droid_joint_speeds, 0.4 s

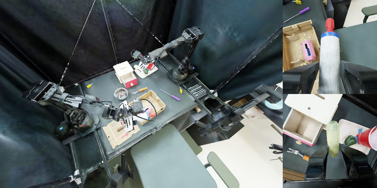R joints -11 -3 22 -31 60 65, 159 -116 159, 49 14 -86, 45 -89 11, 23. L joints -47 -10 11 21 58 -38, -252 140 260, -15 -56 -82, -97 26 1, 39. Camera -434 216 837, 45 -26 -85, -50 -87 0

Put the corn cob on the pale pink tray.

[-0.20, 0.20, 0.08, -0.12, -0.17, 0.31, 1.00, 0.00, 0.00, 0.00, 0.00, 0.00, 0.00, 1.00]
